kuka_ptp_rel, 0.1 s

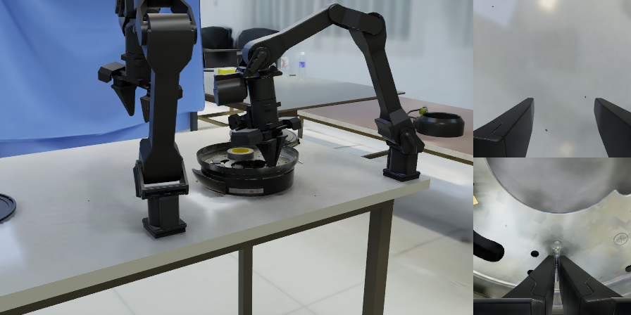R joints 72 112 85 -70 -6 53, 85 15 64, -14 -8 -99, 32 -95 3, 2. L joints -11 66 64 -72 -1 51, 222 269 177, 28 -4 -96, -85 -48 -22, 40. Camera -805 625 385, 83 -48 -28, -50 -86 0

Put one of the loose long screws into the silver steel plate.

R: PTP_REL {A1 0.00, A2 0.29, A3 0.47, A4 -0.43, A5 0.06, A6 -0.13}
R: GRIP(0.8)
L: GRIP(39.7)
